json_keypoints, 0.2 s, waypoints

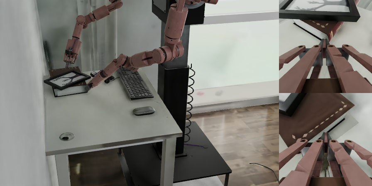R 565 -339 32, 37 48 -80, 80 -59 1, 0. L 471 -48 30, 48 -55 -69, -76 -65 0, 0. Base. Head 0 52. Camera 607 1665 867, -22 -86 -45, -97 24 0
{"right": {"points": [521.2, -396.4, 127.4, 557.1, -332.7, 31.8, 573.2, -344.5, 32.0]}, "left": {"points": [413.6, 18.4, 112.6, 463.1, -54.2, 30.3, 478.3, -41.2, 30.3]}, "base": [0.0, 0.0, 0.000], "head": [0.000, 0.901]}

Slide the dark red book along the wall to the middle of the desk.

{"right": {"points": [519.3, -379.0, 126.0, 555.2, -315.2, 30.4, 571.3, -327.1, 30.6]}, "left": {"points": [411.7, 38.4, 109.2, 461.8, -35.9, 28.8, 477.1, -23.0, 28.8]}, "head": [0.000, 0.900]}
